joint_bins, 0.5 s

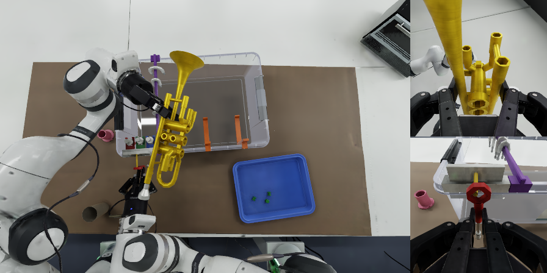R joints 39 35 38 -96 -95 109 117, 423 236 160, 89 6 -45, 8 -100 1, 12. L joints 12 51 -40 -63 -70 68 21, 574 86 410, -61 -75 26, 1 33 95, 57. Camera 460 4 891, 13 -1 -99, 1 -100 1

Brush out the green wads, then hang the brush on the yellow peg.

129 130 125 130 127 130 128 0 128 128 128 128 128 128 128 46
